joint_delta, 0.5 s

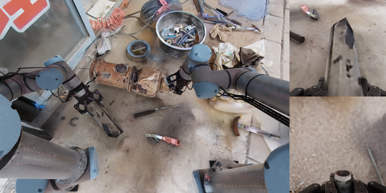R joints 97 -82 125 -134 -84 -69, 432 -170 59, 2 11 -99, -97 23 1, 27. L joints -72 -97 -128 -81 74 -20, 307 266 48, -46 -43 -78, -69 72 0, 69. Camera 71 -3 757, 41 1 -91, 1 -100 -1

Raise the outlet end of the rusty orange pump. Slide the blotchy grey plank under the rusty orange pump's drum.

R500500500500500500473 L497510503489499498460
